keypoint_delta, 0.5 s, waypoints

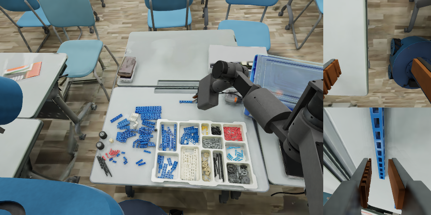R 112 709 503, -41 87 29, -15 25 -96, 15. L -628 525 273, 2 100 -2, 100 -2 -1, 68. Camera 749, -6 84 55, 100 7 0

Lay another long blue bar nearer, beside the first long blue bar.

R366478481509499506515504507 L500500500500500500500500500
